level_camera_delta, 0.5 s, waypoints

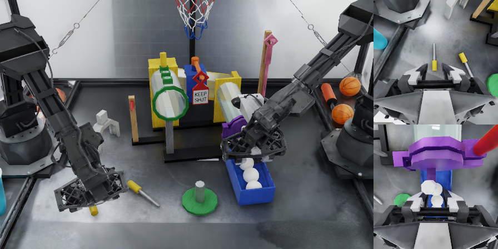R 153 668 754, -6 91 41, 99 0 13, 38. L -226 676 641, -25 80 54, 91 1 40, 43. Camera 729, 0 59 81, 100 0 0

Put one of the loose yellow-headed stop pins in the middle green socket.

R499449474502498500493 L500500500500500500501
